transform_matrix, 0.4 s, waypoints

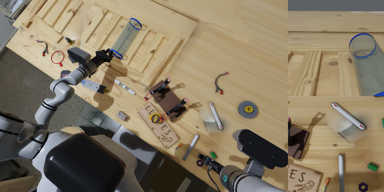R 219 -301 233, 0 0 -100, 0 -100 0, 64. L 419 335 55, 87 3 -49, 4 -100 0, 18. Camera 228 -95 763, 11 19 -97, 54 -84 -10
right matrix: 1.000 -0.002 0.001 0.219 -0.002 -1.000 -0.003 -0.301 0.001 0.003 -1.000 0.233; gripper: 0.064
left matrix: 0.485 0.038 0.874 0.419 0.017 -0.999 0.034 0.335 0.874 -0.001 -0.486 0.055; gripper: 0.018

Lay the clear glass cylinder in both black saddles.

right matrix: 1.000 -0.003 0.002 0.219 -0.003 -1.000 -0.004 -0.301 0.002 0.004 -1.000 0.233
left matrix: 0.486 0.039 0.873 0.442 0.018 -0.999 0.034 0.336 0.874 -0.001 -0.486 0.042; gripper: 0.016
